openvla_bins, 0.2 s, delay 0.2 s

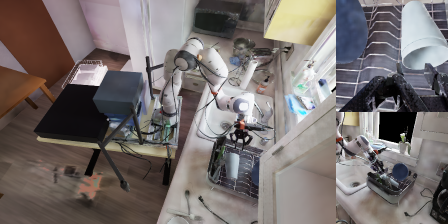R 442 226 1034, -9 99 14, -95 -13 27, 38. Camera 1097, 0 -62 -79

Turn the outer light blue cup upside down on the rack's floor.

124 134 121 158 123 132 184
